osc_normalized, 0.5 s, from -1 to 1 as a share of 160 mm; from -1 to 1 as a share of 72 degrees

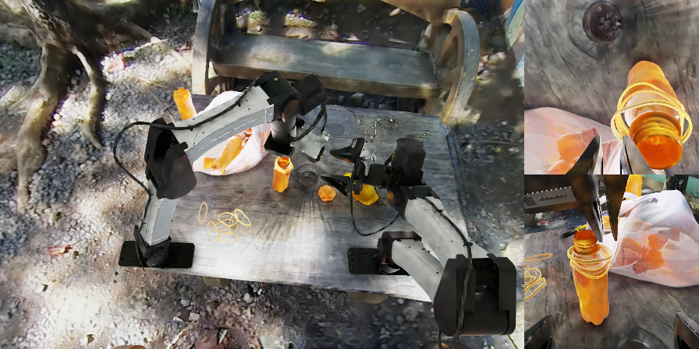R 210 -148 163, 34 91 -22, 94 -35 -2, 76. L 248 -34 170, 9 -12 -99, -91 39 -13, 14. Camera -189 11 878, 46 2 -89, 3 -100 -1

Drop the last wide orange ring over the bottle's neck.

[0.000, 0.000, 0.000, 0.000, 0.000, 0.000, -0.53, -0.038, 0.083, 0.210, -0.006, 0.006, 0.045, 0.78]
